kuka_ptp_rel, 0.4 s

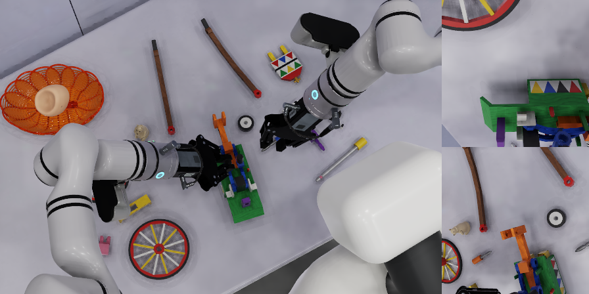R joints 33 99 -113 -107 -121 -83 266, 292 -50 134, 11 43 -89, -50 -75 -43, 24. L joints -46 -101 109 48 87 79 96, 313 25 94, -18 -68 -71, 96 -26 1, 10. Camera 14 224 1205, 28 -17 -94, -53 -85 0

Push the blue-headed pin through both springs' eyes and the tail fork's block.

R: PTP_REL {A1 5.94, A2 -3.71, A3 -7.21, A4 9.46, A5 3.58, A6 5.32, A7 -40.65}
R: GRIP(26.0)
L: GRIP(0.0)
